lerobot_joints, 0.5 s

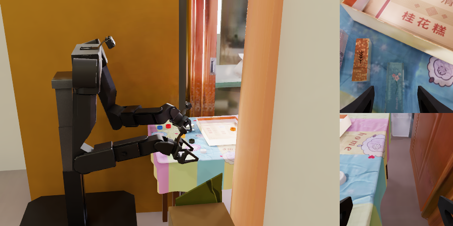R joints 5 5 0 -104 -4 0 32, 443 -220 52, 93 2 -38, 3 -100 1, 99. L joints 18 1 -32 86 -9 58 -68, 478 135 28, 61 30 -74, 46 -89 1, 51. Camera 150 -1693 791, 12 93 -34, 99 -13 0
{"right_j1.pos": 4.7, "right_j2.pos": 5.0, "right_j3.pos": -0.3, "right_j4.pos": -104.2, "right_j5.pos": -4.2, "right_j6.pos": -0.1, "right_j7.pos": 31.8, "right_grip.pos": 99, "left_j1.pos": 18.2, "left_j2.pos": 0.9, "left_j3.pos": -32.4, "left_j4.pos": 85.6, "left_j5.pos": -8.6, "left_j6.pos": 58.0, "left_j7.pos": -68.2, "left_grip.pos": 51}

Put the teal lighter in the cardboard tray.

{"right_j1.pos": 4.7, "right_j2.pos": 5.0, "right_j3.pos": -0.3, "right_j4.pos": -104.2, "right_j5.pos": -4.2, "right_j6.pos": -0.1, "right_j7.pos": 31.8, "right_grip.pos": 99, "left_j1.pos": 18.6, "left_j2.pos": 0.1, "left_j3.pos": -33.3, "left_j4.pos": 84.0, "left_j5.pos": -5.5, "left_j6.pos": 58.4, "left_j7.pos": -65.8, "left_grip.pos": 53}
